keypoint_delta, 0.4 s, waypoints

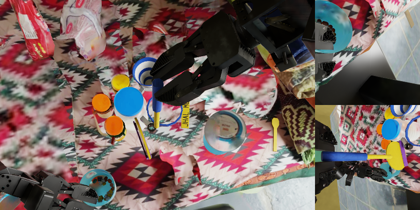R 4 452 204, -73 66 -20, 18 -10 -98, 19. L -178 797 18, 68 70 -21, -37 8 -93, 7. Camera 865, 0 94 35, 100 0 0

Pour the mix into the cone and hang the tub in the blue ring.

R497517523510499453511504491 L500500500502499506498501494
